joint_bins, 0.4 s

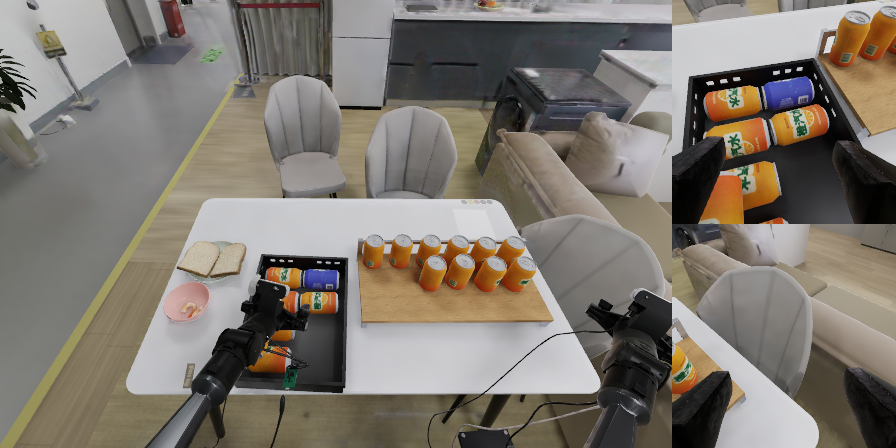R joints -45 62 -50 0 18 0, 247 -544 291, 61 -67 -44, -73 -69 4, 83. L joints -14 65 -40 -7 16 7, 321 194 208, 76 -23 -60, -30 -95 -1, 83. Camera -82 75 895, 70 0 -71, 1 -100 1

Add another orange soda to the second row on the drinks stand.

128 128 128 128 128 128 253 152 112 136 136 154 121 254
